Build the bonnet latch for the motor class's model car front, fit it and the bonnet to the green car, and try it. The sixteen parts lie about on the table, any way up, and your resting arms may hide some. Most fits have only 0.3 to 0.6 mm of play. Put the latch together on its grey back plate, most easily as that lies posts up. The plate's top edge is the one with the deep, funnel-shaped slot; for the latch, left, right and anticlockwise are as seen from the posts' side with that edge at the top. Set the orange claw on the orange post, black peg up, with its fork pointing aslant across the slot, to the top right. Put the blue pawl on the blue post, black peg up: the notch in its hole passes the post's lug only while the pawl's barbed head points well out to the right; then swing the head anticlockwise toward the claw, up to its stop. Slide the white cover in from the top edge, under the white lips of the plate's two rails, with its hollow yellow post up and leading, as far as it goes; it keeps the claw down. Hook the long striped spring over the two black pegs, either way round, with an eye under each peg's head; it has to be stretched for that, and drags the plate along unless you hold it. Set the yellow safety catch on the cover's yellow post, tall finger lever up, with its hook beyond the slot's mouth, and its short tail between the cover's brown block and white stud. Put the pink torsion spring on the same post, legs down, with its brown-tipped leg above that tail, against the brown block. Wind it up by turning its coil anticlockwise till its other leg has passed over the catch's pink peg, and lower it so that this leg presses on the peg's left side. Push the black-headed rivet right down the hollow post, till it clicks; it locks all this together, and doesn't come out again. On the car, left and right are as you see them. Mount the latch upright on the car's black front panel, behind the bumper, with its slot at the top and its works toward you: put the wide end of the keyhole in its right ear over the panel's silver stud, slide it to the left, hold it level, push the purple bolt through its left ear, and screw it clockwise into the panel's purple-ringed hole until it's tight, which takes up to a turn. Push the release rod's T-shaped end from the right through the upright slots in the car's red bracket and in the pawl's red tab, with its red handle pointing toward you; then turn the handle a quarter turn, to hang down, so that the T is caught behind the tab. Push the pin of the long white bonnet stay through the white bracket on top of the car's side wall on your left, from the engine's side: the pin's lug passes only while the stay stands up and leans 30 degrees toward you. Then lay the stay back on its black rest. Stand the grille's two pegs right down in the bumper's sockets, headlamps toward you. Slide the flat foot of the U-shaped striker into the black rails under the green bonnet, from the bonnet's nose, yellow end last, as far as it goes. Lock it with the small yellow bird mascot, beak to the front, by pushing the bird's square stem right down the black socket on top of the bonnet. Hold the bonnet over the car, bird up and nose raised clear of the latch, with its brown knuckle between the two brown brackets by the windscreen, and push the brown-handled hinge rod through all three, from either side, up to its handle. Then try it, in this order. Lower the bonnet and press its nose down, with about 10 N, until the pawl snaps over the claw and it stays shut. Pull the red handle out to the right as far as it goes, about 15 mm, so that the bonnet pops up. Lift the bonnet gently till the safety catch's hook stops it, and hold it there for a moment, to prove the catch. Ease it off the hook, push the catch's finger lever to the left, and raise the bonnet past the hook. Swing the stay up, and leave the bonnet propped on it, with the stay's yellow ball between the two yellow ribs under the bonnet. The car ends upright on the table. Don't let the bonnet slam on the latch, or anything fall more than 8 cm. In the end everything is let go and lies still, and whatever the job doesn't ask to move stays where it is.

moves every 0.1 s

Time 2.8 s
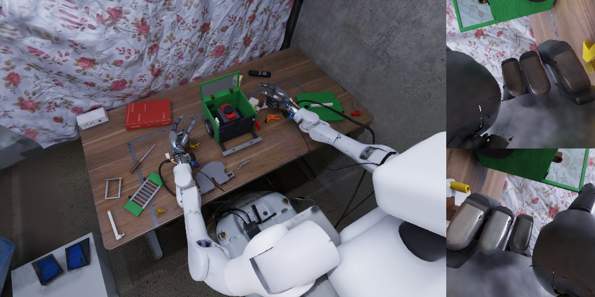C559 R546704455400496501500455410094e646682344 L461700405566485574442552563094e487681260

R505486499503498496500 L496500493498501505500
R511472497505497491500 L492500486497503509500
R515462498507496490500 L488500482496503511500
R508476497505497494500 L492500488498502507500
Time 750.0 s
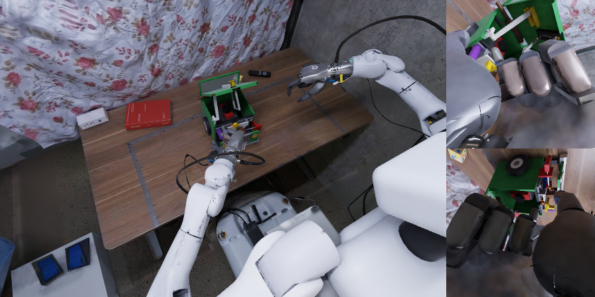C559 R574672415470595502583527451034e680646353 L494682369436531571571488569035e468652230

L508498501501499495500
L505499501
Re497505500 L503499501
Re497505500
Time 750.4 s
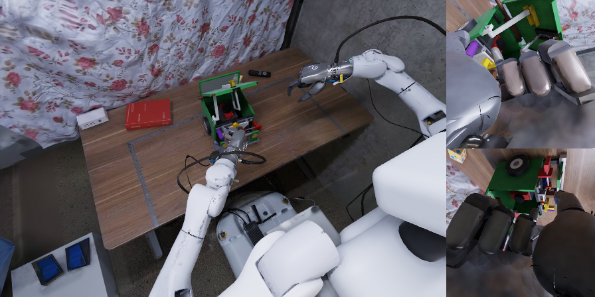C559 R574672415470595502583527451034e680647353 L495682370437533570570486570035e469654230

hold
hold
hold
hold
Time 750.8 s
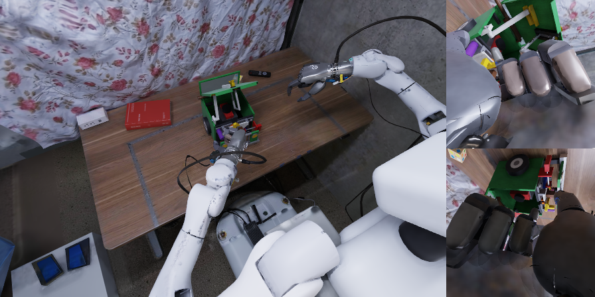C559 R574671415470595502583527451034e680648353 L495681370437533570570485570035e469654230

hold
hold
hold
hold
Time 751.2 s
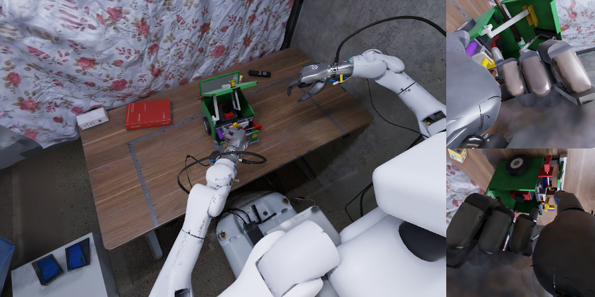C559 R574672415470595502583527451034e680648353 L495681370437532570570485570035e469654230

hold
hold
hold
hold
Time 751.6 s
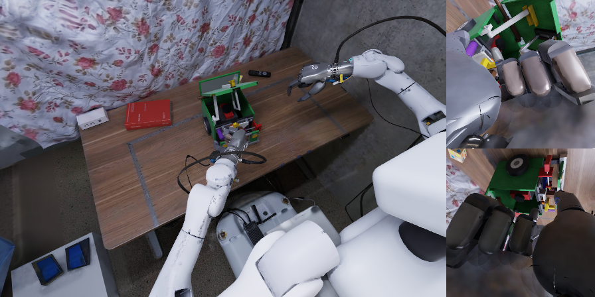C559 R574672415470595502583527451034e680648353 L495681370437532570570485570035e469654230

done
